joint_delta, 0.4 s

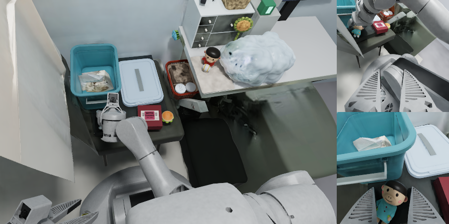R joints -52 24 -22 -94 25 -53 -53, 522 57 36, 56 0 -83, -16 -98 -11, 92. L joints 154 33 -64 -162 -48 31 -38, 131 173 225, 26 -62 -74, -68 -66 32, 61. Camera 37 58 982, 41 -23 -88, -25 -96 14

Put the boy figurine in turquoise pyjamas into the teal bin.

R517482494525532525484496 L500500500500500500500499
